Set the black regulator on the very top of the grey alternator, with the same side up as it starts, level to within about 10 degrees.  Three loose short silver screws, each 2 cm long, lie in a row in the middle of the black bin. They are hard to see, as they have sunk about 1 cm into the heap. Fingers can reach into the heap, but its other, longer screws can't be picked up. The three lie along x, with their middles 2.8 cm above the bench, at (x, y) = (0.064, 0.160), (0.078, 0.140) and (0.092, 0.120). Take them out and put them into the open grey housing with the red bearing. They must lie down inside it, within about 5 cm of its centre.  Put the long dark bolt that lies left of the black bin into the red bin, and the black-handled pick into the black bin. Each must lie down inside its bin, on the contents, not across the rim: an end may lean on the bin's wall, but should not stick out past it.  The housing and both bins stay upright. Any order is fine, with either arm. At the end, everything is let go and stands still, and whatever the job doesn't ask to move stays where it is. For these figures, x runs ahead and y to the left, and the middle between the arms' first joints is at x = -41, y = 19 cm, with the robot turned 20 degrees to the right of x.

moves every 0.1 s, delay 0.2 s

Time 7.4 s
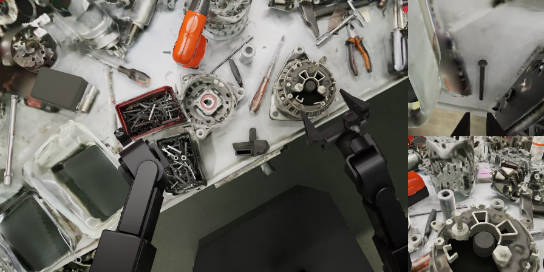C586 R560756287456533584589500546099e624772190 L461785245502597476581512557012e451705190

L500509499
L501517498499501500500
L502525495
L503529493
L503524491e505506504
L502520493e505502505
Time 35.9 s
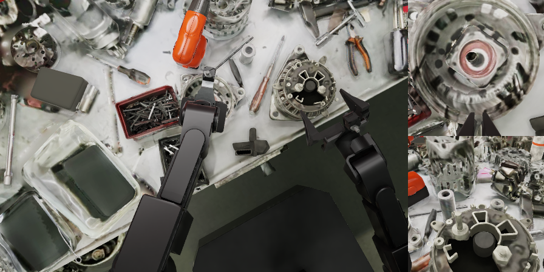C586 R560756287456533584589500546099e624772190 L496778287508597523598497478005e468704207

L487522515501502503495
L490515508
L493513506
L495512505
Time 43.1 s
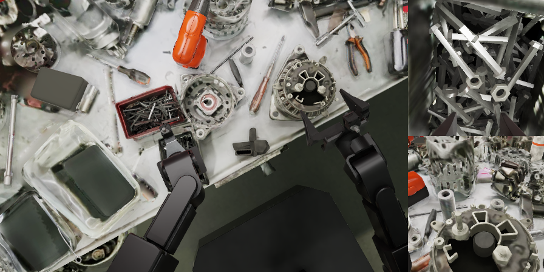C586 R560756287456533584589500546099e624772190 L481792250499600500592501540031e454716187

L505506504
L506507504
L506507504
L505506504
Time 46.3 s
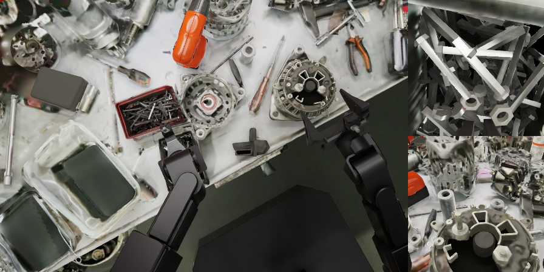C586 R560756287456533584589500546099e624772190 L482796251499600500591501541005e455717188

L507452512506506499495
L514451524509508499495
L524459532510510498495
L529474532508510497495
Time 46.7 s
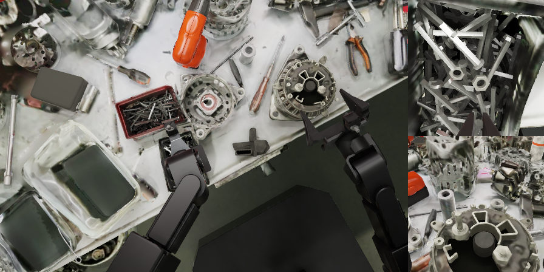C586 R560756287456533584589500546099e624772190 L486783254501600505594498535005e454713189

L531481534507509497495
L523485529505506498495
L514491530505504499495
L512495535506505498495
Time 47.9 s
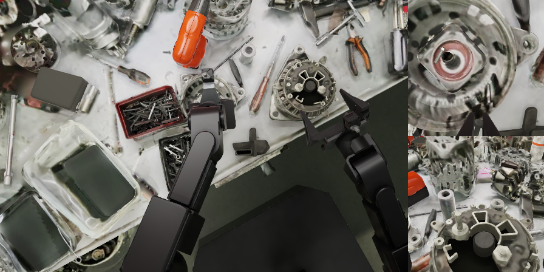C586 R560756287456533584589500546099e624772190 L503781287515596524599484504005e471711206

L500518515501501499495
L500514507
L500513505
L501512504501500499495
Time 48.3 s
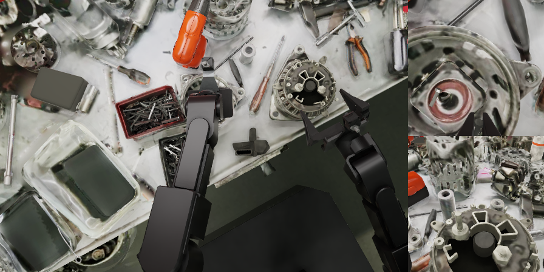C586 R560756287456533584589500546099e624772190 L503787293518595526598482501005e477713209

L502512502e509508501
L503512499
L505509501500501499495
L505507502
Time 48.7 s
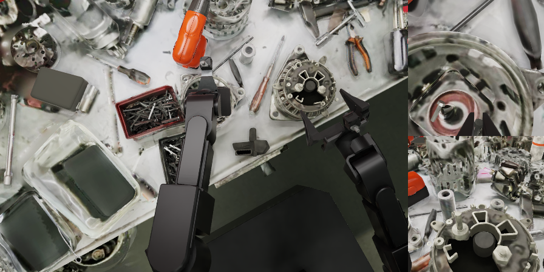C586 R560756287456533584589500546099e624772190 L502791294518595527598481501005e480714211

L503505502
L503506500501500500495
L503508500
L504507499
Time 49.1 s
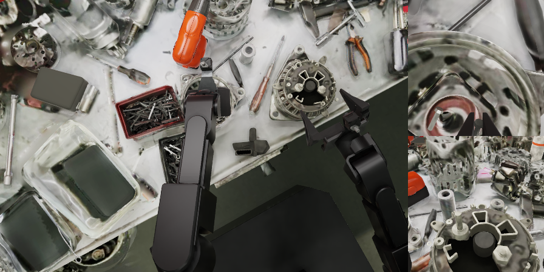C586 R560756287456533584589500546099e624772190 L502793294519594528598481500005e482715211

L502504500
L504500501
L505499502
L505499502
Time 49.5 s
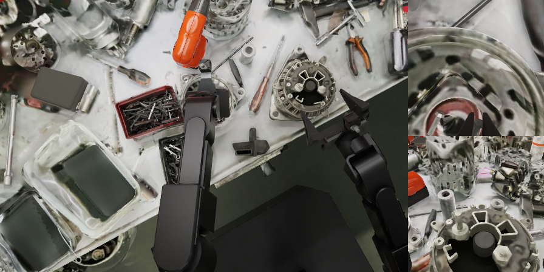C586 R560756287456533584589500546099e624772190 L502794294519594528598480500005e482716211

L505499502
L503499501
hold
hold
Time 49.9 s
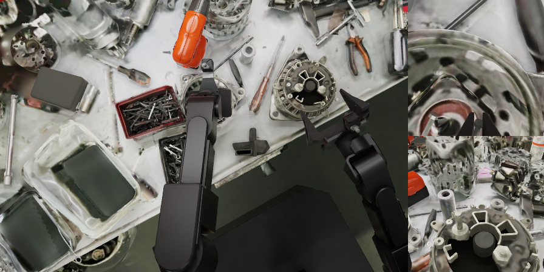C586 R560756287456533584589500546099e624772190 L504794294519594528598480499005e483716211

hold
L500500500500501499520
L500499500500501499520
L498496500500499500516
L499493500
L501484501500501500500
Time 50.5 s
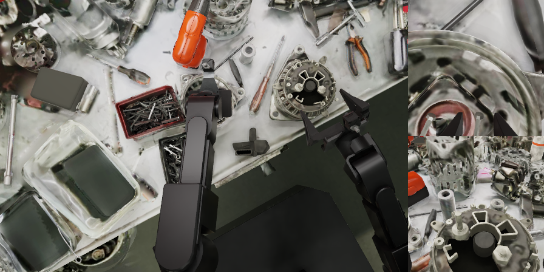C586 R560756287456533584589500546099e624772190 L503794294519594528598480500024e483716211

L502476501499500500500
L494462492498498501500
L486448486497496503500
L483448474497497503508
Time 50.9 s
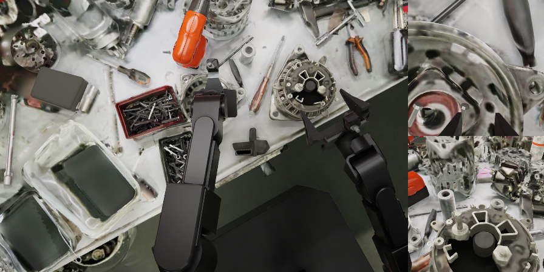C586 R560756287456533584589500546099e624772190 L505790292517596523598482504024e479714209

L487455466497498502508
L491474461496499501505
L490486463496498502500e473499476
L491492469496498502500e480500481
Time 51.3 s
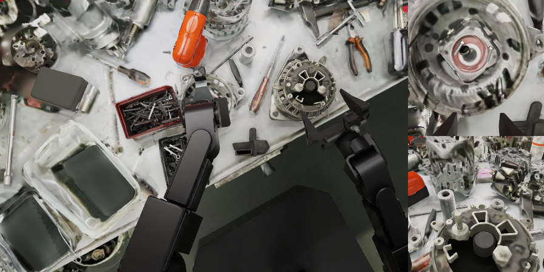C586 R560756287456533584589500546099e624772190 L498775280511598517598487513030e466710203

L491498469497498501500
L487503465495497501500
L488506468495498501500
L488510468495498501500
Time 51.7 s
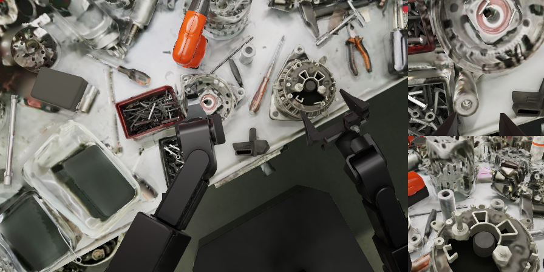C586 R560756287456533584589500546099e624772190 L493772269507599513598491520030e458709196

L489511465495497501500
L490509473496498501500e487493487
L489511473495498501500e488492489
L487511472495498503500
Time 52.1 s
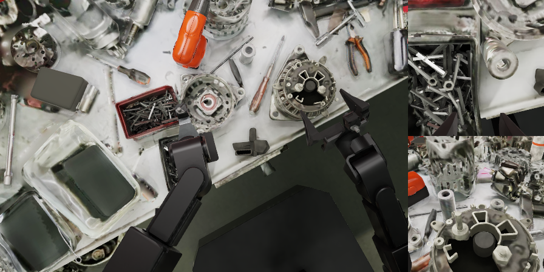C586 R560756287456533584589500546099e624772190 L490776257506600506596493526030e453710190

L484511476497497502500
L484517477496496502500
L490523483496497501500
L494526486496499500500
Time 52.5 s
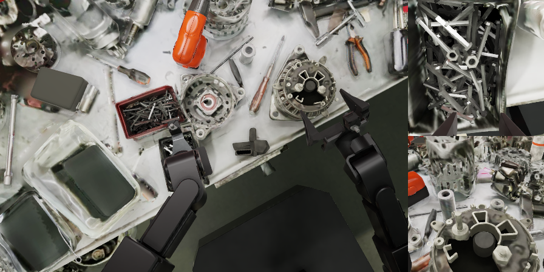C586 R560756287456533584589500546099e624772190 L485780250502600501595497531030e451710187

L494518491e500502499
L492515495e501500501
L493513497498499501500
L492511499
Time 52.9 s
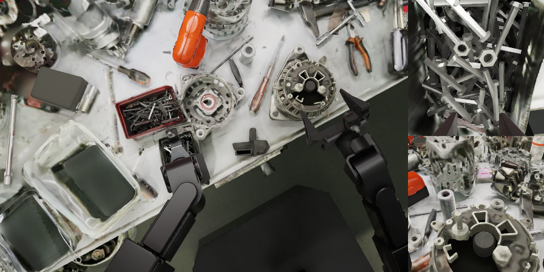C586 R560756287456533584589500546099e624772190 L485789245503600497595498531030e451712186

L493510500499498501500
L496511497
L499511497
L501509498
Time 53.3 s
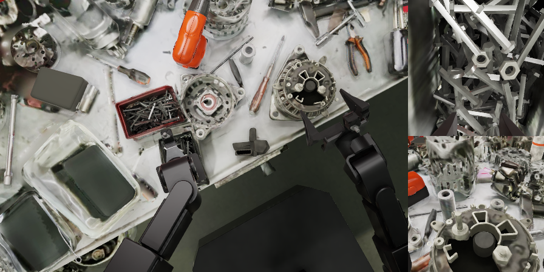C586 R560756287456533584589500546099e624772190 L481791246501600497594500535030e451713186

L501509499499500500500
L501509499
L501508499
L501506499
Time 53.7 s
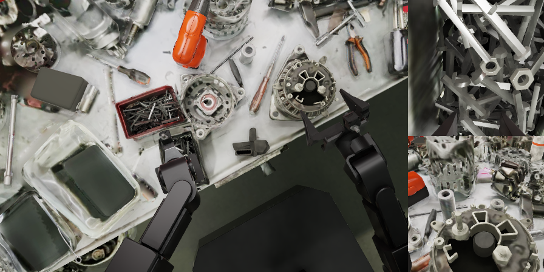C586 R560756287456533584589500546099e624772190 L481794245501600496594500535030e452714185

L501503499
L502503499
L502502499
L502502499
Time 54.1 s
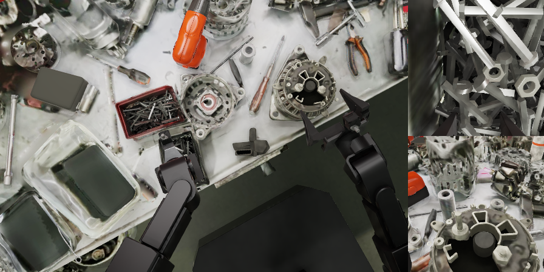C586 R560756287456533584589500546099e624772190 L481795245501600496594500535030e452715186

L502502499
L501502499
hold
hold
hold
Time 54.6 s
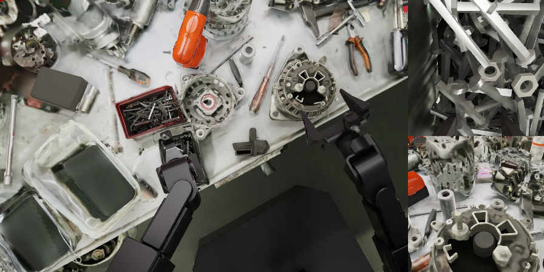C586 R560756287456533584589500546099e624772190 L481795245501600496594500535030e452715186

hold
L500500500499500500469
L500500500499500500469
L500499501500500500482
L499499500500500500494
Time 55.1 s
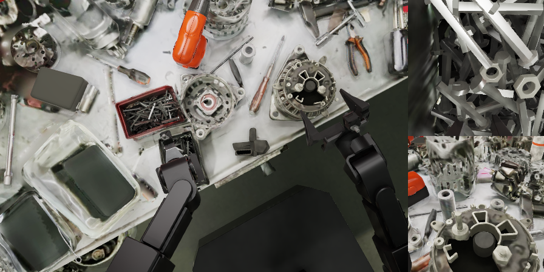C586 R560756287456533584589500546099e624772190 L481796245501600496594500534006e452715186

L499499500500500500494
L499499500500500500494
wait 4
L500491500
L501482501
L510471512502503501494
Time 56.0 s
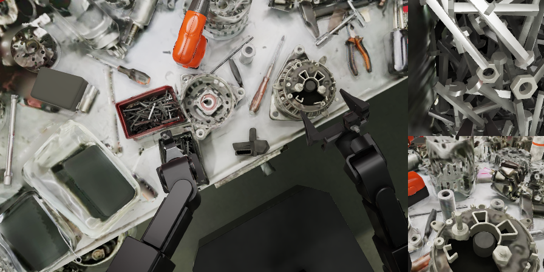C586 R560756287456533584589500546099e624772190 L481796245501600495594501535006e452714186

L518460526505506501494
L523459534507508501494
L533462538507510501494
L531471535506509501494
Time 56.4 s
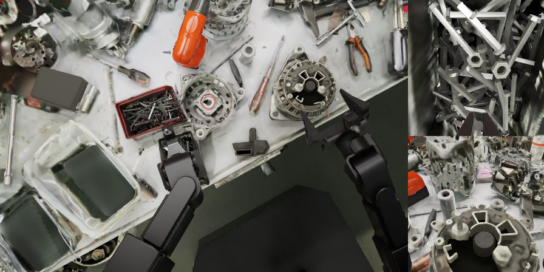C586 R560756287456533584589500546099e624772190 L485784251500600498595501531006e453709190

L523478534505508501494
L512486526503505501494
L507491530504503502494
L507493535504504501494e519488521
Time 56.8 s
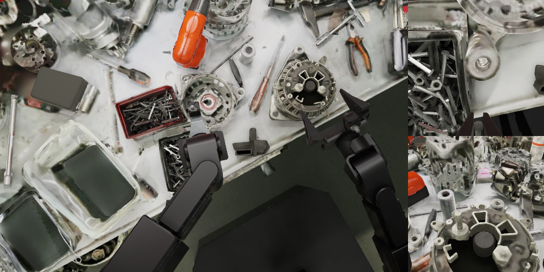C586 R560756287456533584589500546099e624772190 L495776264500600504598500519006e460704200

L507494528503503501494e517489518
L501497530503502502494
L499504534504504501494
L500511535504503501494
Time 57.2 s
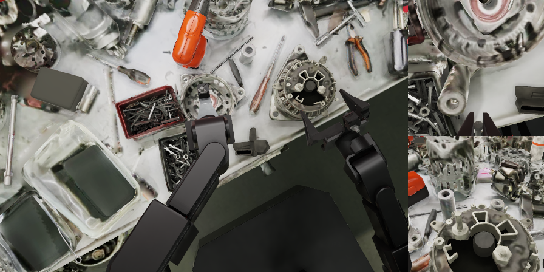C586 R560756287456533584589500546099e624772190 L498775273500600508599499513006e466702206

L501514531504503501494
L498518524
L497524517500499501494
L499528508
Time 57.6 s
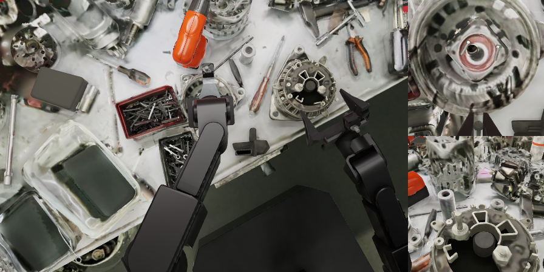C586 R560756287456533584589500546099e624772190 L498778286499599514600500506006e474703211

L500527503
L499517501500500501494
L500514500
L502513500
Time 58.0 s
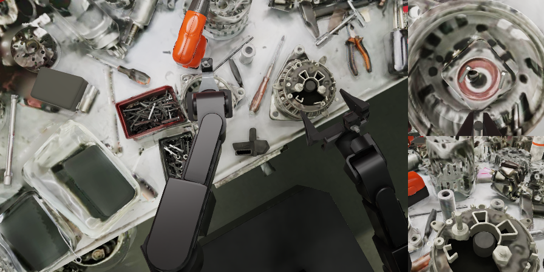C586 R560756287456533584589500546099e624772190 L498786289498599514600501507006e480706213

L504514499
L504514498
L503511499
L503510500
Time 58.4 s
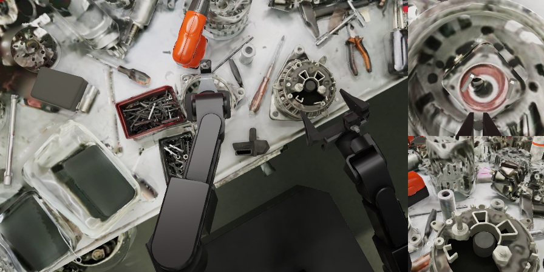C586 R560756287456533584589500546099e624772190 L497790289498599514600501506006e482708214

L504508499
L505509499
L504510499
L503508499
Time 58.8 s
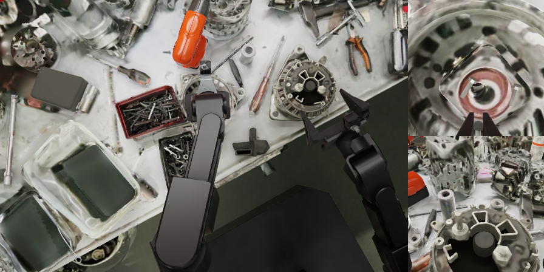C586 R560756287456533584589500546099e624772190 L497792289498599515600501506006e484710214

L504506499
L503503500
L504502500
L505502499
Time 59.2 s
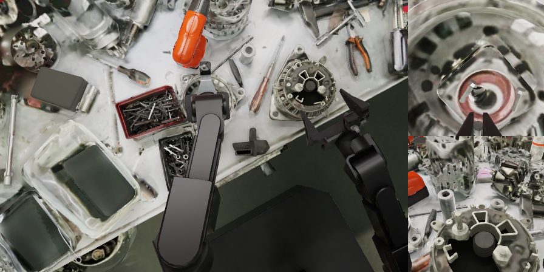C586 R560756287456533584589500546099e624772190 L497794289498599514600501507006e484710214

L505502499
L505502499
L504501500
L502500500
hold
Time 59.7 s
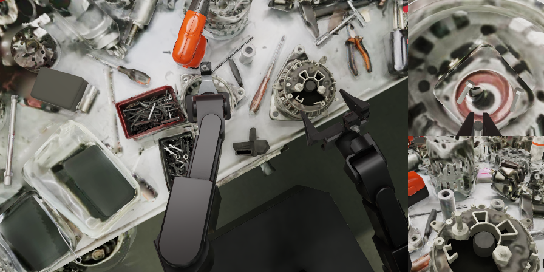C586 R560756287456533584589500546099e624772190 L498795289498599514600501506006e485711214

hold
hold
R499499501497500499460 L499500500500500500520
R498498503494500497460 L499499500500500500520
R495490508491500495460 L499496500500500500517
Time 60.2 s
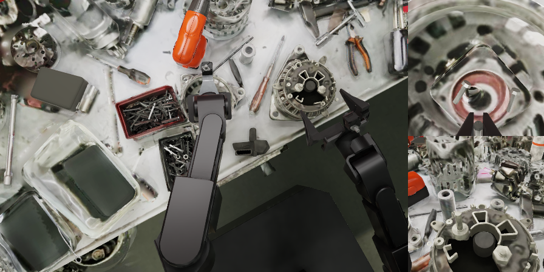C586 R561758287457536583589500546085e624772192 L498795289498599514600501506008e485711214

R493485511489500494467 L499493500
R491481512489499494482 L500484501
R491483511487499493494 L500476501501500499500
R494485512488500493500 L494465498503499500500
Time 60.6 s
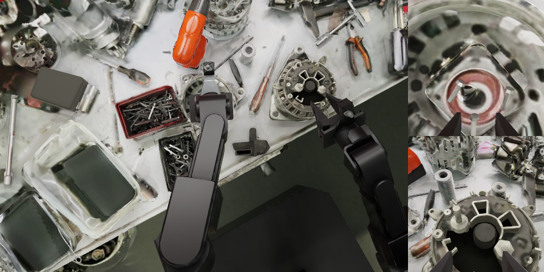C586 R559756289461555574589501546030e619771201 L500794288499599513600501506025e483710214

R495488513490500494500 L488457495504498500500
R497495510490500494500 L492457493503500499500
R497497510490500493500 L496463485503500499500
R496495510490500493500 L497467478504500499500
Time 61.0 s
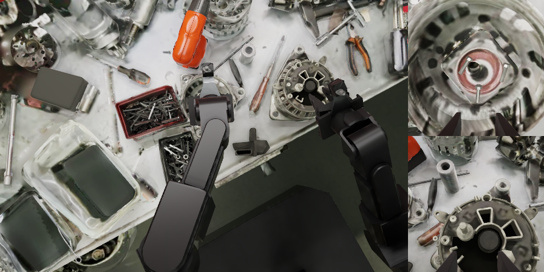C586 R557752292466570563589501546030e616766217 L498782285497599515600501509025e475706210

R496493511491500494500 L494469472504500499500e463495474
R510497513499498487500e565438577 L494477481e475498481
R508498513498498488500 L497481481503500498500
R489504500489498495500 L492482474502499499500
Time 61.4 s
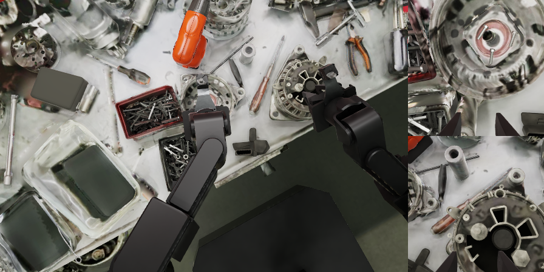C586 R557749296473580554589500545030e627750240 L495772277496598520599501511025e463703203

R498497510492499490500e510430553 L486480467502499500500
R507492516497502493500e508448535 L486487478
R504497512496501492500 L489488480503500500500
R499505505489500492500 L484487476504499500500
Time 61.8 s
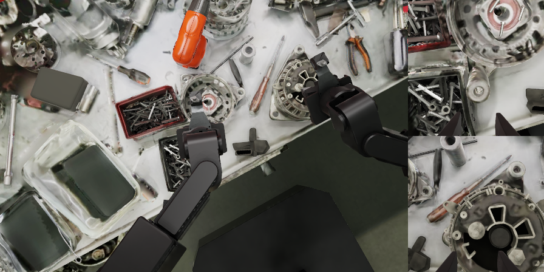C586 R553748296476587542588502547030e633729257 L491768267496598520599501514025e455702195

R498500511490501492500 L481487471503499500500
R500494518492502492500 L472492470502497501500
R500501515489502492500 L477493471503498500500
R501503513492503492500 L482494476503499500500
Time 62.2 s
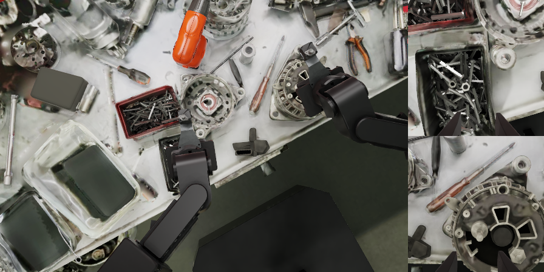C586 R550750296483595526587503549030e630716265 L485765258495597524599501516025e447700186

R491507516497503497500e483481509 L479499473502498500500
R480513517 L479501472502498500500e484507464
R482513511500501500500 L482500477e487506470
R478516507501501502500 L483501477501498499500
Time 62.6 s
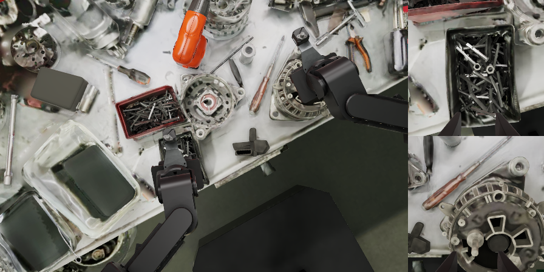C586 R548753301488597520589501546030e625708269 L477763249493596529598502518025e441700176

R476521509503502504500e480503502 L483498478502499499500
R480523505500502503500e481501502 L484499479
R482524504501500500500 L481501478500497500500
R477520511504501503500 L484500479502498500500
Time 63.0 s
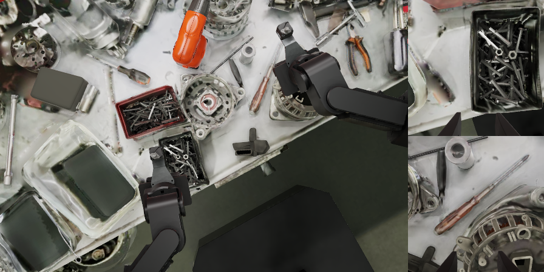C586 R539760303485597521589504545030e617710270 L470764241493595529598501520025e437701165

R482518504 L487499483
R483523499499501501500 L485501482
R482524505501501502500 L487499483501499499500
R478527505501502503500 L484499479
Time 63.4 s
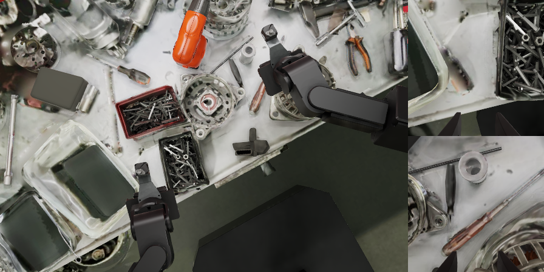C586 R532765307481595527589505545030e611713269 L466764236492595531598501521025e434701156

R478527502500502503500 L481500478501497500500
R482525503500501502500 L486499484e497501477
R486522504501502502500 L491500486
R492515502 L492500490
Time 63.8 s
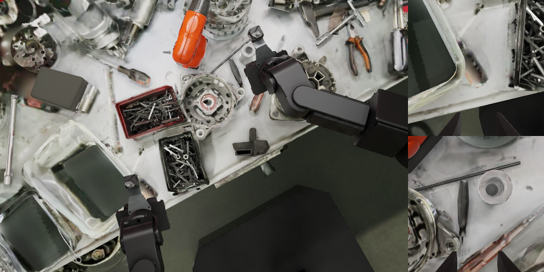C586 R524773310477593530589508545030e604718267 L461764229492594533597500523025e432700149

R492515499 L493498492500499500500
R490513501500500501500 L494497494501499500500
R490512500 L494499493
R492512498 L495499494
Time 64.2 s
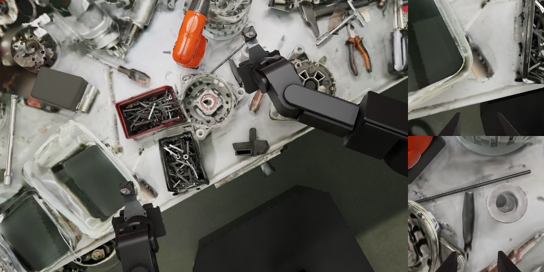C586 R521777312476591532590508544030e600720266 L459765227492594533597500523025e432700145

R494512499499501501500 L497499496
R493511499 L498498497
R495510497 L499499497
R494509497500501500500 L498498497
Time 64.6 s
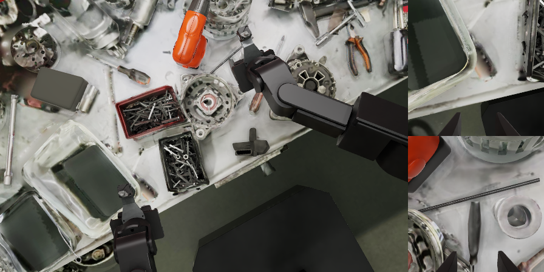C586 R519780313475591533590509544030e597721265 L458765226491594533597501524025e432700144

R493509497 L498499497
R494509496 L498499497
R497508496
R499506498
